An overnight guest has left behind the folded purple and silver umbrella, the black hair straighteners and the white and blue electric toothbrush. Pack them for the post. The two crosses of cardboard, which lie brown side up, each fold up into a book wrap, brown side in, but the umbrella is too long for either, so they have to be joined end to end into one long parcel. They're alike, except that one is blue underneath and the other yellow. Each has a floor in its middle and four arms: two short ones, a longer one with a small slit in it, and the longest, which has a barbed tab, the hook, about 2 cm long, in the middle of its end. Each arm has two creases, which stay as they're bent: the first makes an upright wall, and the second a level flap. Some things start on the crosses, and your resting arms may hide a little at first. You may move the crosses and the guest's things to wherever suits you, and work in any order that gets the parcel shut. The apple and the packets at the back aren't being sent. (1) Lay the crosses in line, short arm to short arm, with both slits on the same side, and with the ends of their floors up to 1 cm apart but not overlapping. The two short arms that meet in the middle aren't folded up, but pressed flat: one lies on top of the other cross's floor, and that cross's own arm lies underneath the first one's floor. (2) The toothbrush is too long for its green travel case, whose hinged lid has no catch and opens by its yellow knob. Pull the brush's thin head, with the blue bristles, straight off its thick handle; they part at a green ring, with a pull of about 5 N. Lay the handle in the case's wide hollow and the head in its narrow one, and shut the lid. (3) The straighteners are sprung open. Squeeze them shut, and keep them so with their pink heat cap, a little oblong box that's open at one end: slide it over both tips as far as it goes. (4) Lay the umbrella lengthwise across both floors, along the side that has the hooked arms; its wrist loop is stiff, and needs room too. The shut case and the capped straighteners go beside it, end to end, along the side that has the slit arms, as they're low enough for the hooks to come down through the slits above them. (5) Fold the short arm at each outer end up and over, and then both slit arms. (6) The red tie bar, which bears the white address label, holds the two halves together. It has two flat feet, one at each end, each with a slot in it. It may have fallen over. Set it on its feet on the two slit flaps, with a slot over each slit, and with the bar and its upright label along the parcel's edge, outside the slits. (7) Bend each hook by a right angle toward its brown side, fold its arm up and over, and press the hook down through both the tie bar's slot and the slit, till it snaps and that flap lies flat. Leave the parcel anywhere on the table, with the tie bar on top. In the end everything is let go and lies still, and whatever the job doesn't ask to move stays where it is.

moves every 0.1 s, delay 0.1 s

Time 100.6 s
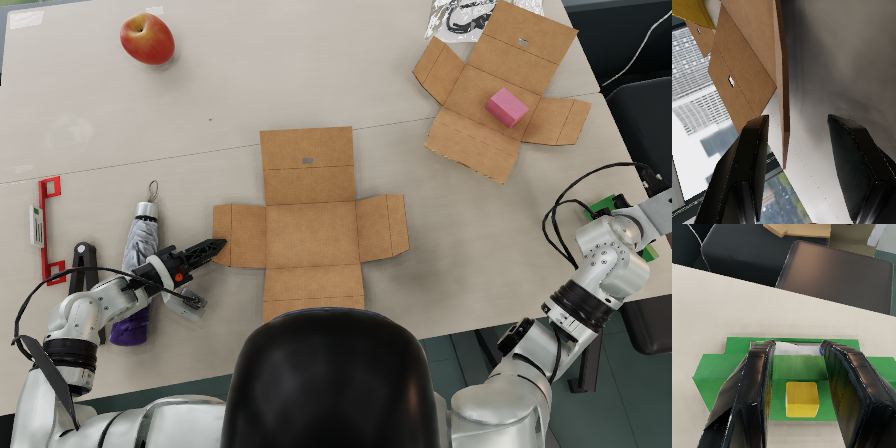C572 R622652298573560534542501409027e566635249 L456662295570542558451587496034e426623229

R485496493 L494486507510488498500
R492499496501500499500 L494488505509490499500
R497502499 L495490503507491499500
R499505500 L495492502506492499500
R499505501501500500500 L496493502505492499500
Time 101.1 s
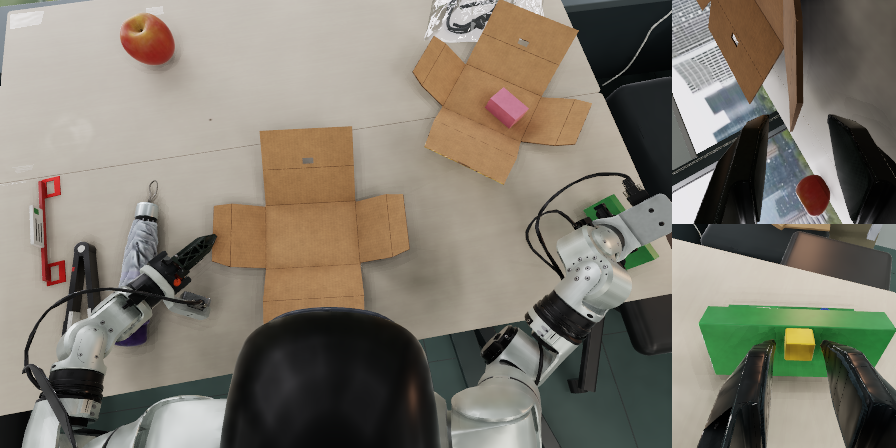C572 R616654295572561534542500409027e563639247 L453658296559534573452588498034e427625221

R500503501 L497495501504494499500
L497495500505493499500
L494495500506491500500
R501498501 L493494500507489500500
R501498501 L496495501505493501500
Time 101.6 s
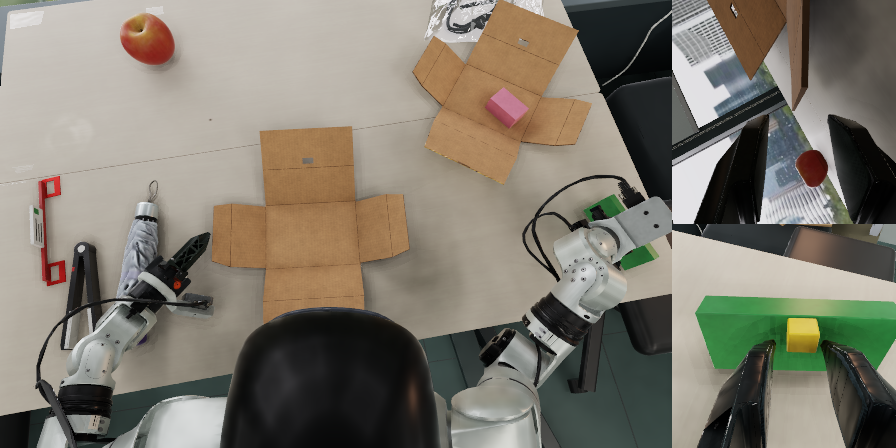C572 R616655295571561534542501409027e562640247 L451657297549528582453588498034e430627217

R501498500 L499496500503497500500
L500498499
hold
L501499498
L501500498
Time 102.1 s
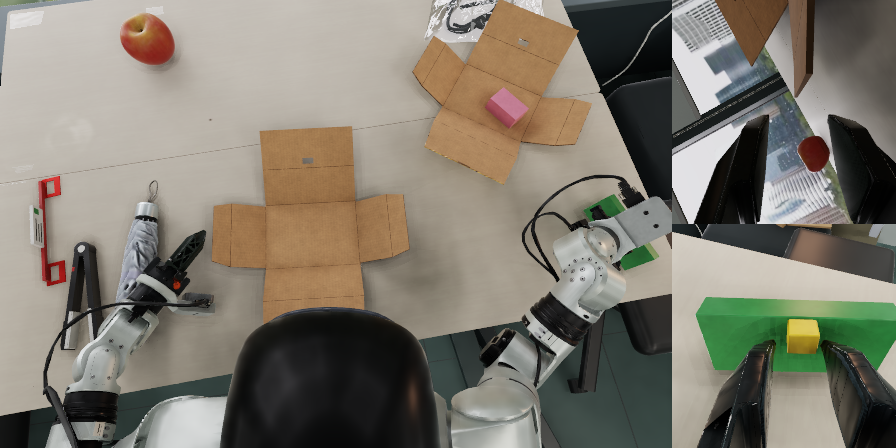C572 R616655295572561534542501409027e562640247 L450656297545526585452588499034e431628215

hold
hold
hold
hold
R502502500500501500500 L500486499
R503503500500502500500 L499472499
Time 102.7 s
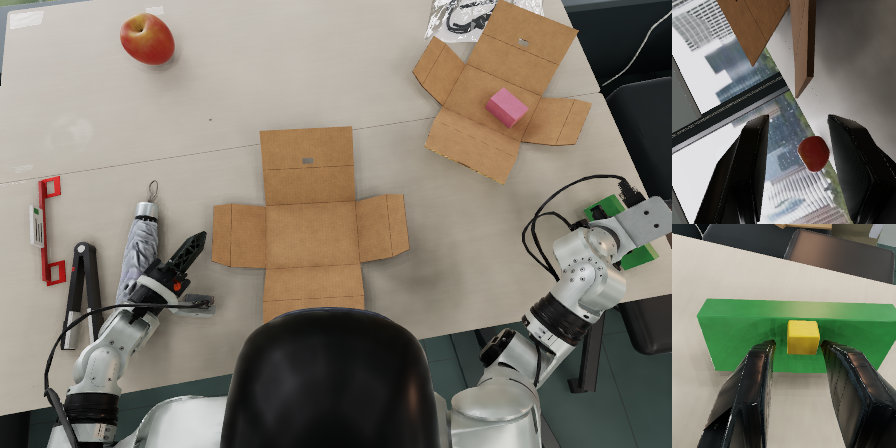C572 R616655295572560534542501409027e563640247 L450655297545526585452588499034e431627214

R507504502499502501500 L500461499
R510502505 L500457500
R512502506 L513467508496499493500
R512503506 L525477517492497487500
R508503504 L523488514492497488500
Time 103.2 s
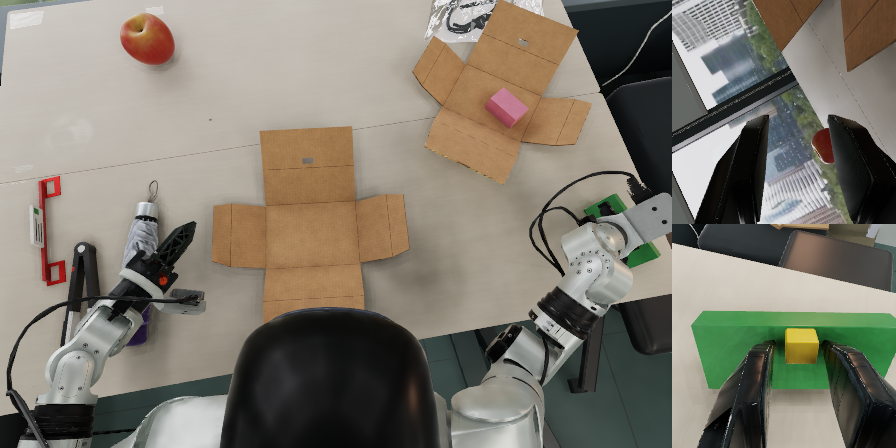C572 R620655296572561533541501409027e564638248 L452641298545527585455589496034e428622214

R508504504 L524496512489497487500
R509505505 L528496514487496486500
R508504504 L524496512490497488500
R508504504 L525500510488497487500
R509505505 L529500513487497486500
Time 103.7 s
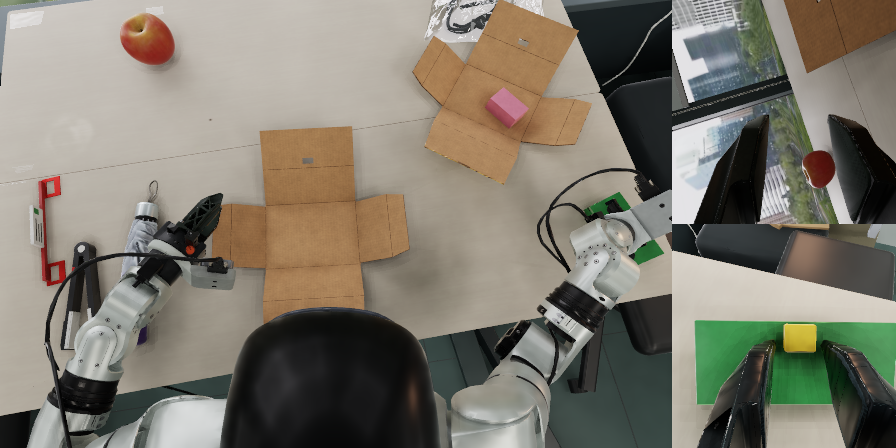C572 R624657298572561532541501409027e566635249 L463637304546529584472594483034e428626223

R507504504 L525499511490498488500
R507506503 L526503509487497488500
R508507504 L530503511485497487500
R507505503 L526501508489498489500
R502505501 L527507505487498490500
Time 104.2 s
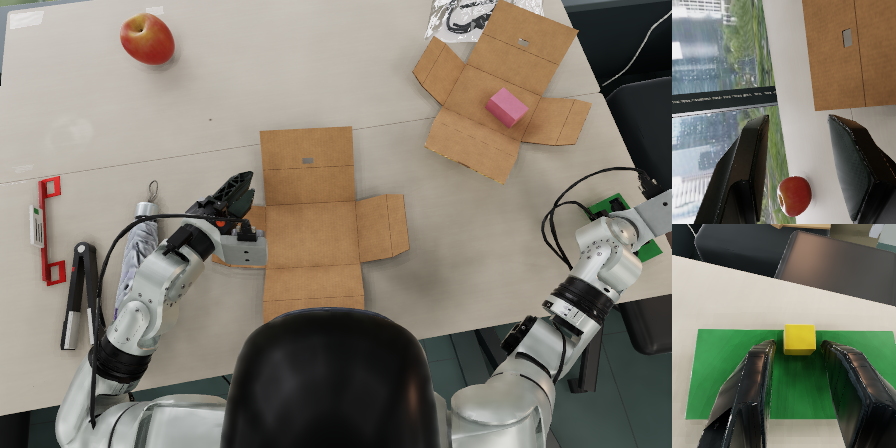C572 R627660299572561532541501409027e568634250 L475634310548531582492595469034e431632235

R499505500 L533506506485498489500
R499503500 L528502506489498491500
R498503501 L527511500487498493467
R498503500 L532515497484498493467
R498503500 L528510498488499494482
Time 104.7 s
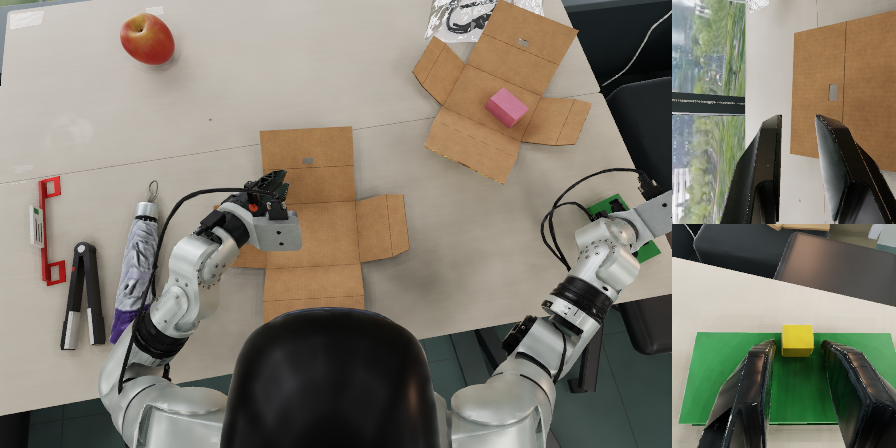C572 R627661299573561532540501408027e568633250 L487636312552539576508587451009e438637246

R498503500 L524514495486498496500
R498503500 L524516493483498495500
R498503500 L529516493481498494500
R498503500 L526519493479497494500
R498503500 L524520493479496495500
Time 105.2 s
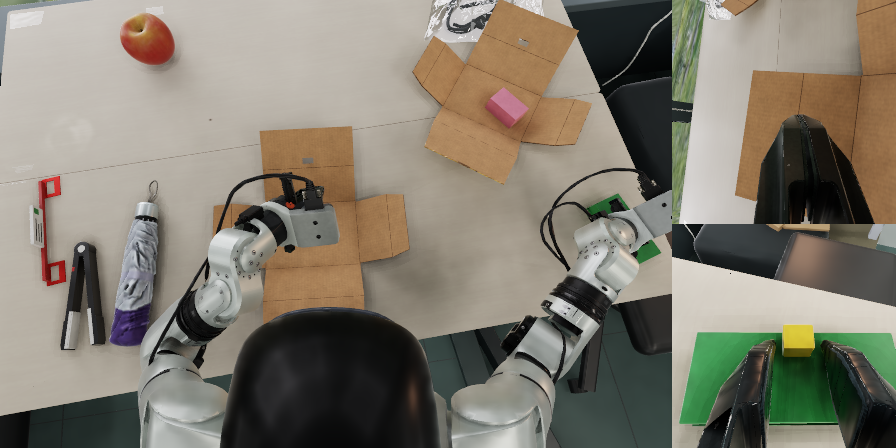C572 R627661300573560532540501408027e568634250 L499640310555550568517572433000e448640254

R499503500 L523519493479496495500
R499502500 L523519493479497495500
R499502500 L523518493479497495500
R499502500 L523518493479497495500
R499502500 L523518492479498495500
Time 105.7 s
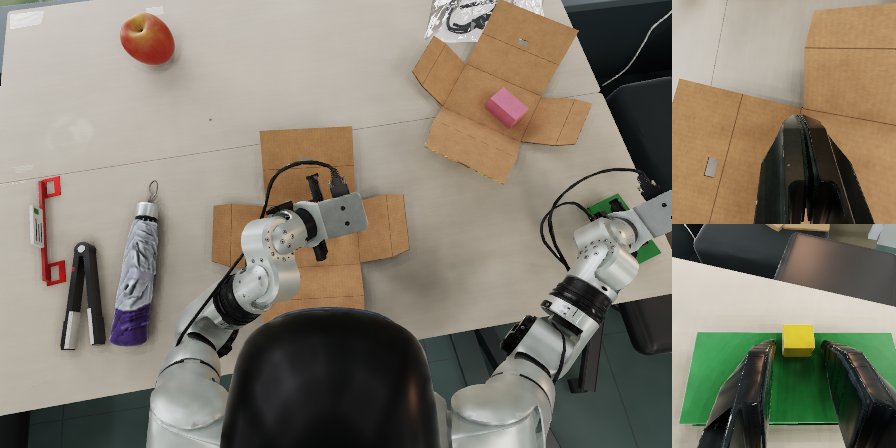C572 R627661300573560532540501408027e568634250 L510649306557565550529541414000e459641260

R499502500 L515512495486499498500
R499502500 L514509495488499498500
L514507496489499497500
L516508495488500496500
L510504498493500498500
